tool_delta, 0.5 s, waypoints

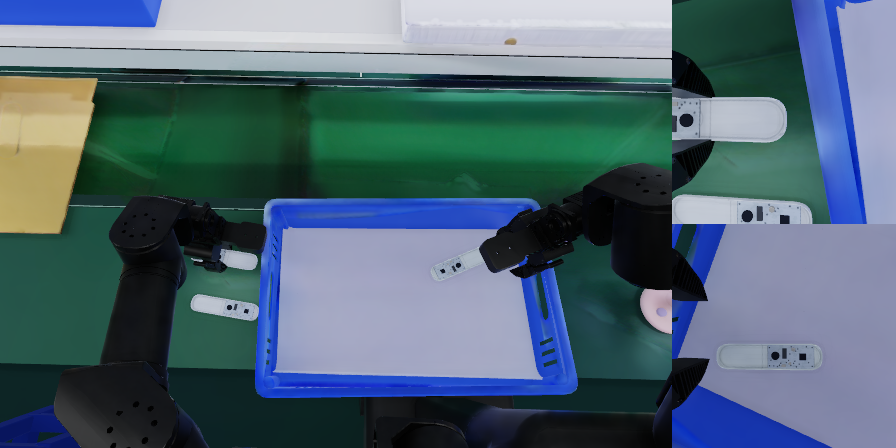R 335 720 194, 0 100 0, -38 0 93, 47. L -250 822 220, -1 100 -3, -16 -3 -99, 33. Camera 869, 0 94 34, 100 0 0

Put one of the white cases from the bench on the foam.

R500500500500500500501 L541492399503500508489
